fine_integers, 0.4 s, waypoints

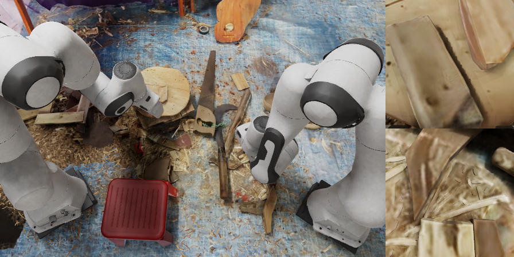R 199 -202 16, -1 0 -100, 89 46 0, 35. L 344 232 126, 14 -2 -99, -49 -87 -5, 59. Camera -234 14 1115, 45 1 -90, 5 -100 1
19865,-20234,1601,-16328,-26772,9,3513,34408,23161,12591,-30148,7915,-2135,5906

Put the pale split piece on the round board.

20683,-19157,4479,-16386,-26747,105,2974,34037,22704,14735,-30212,7942,-2109,5827
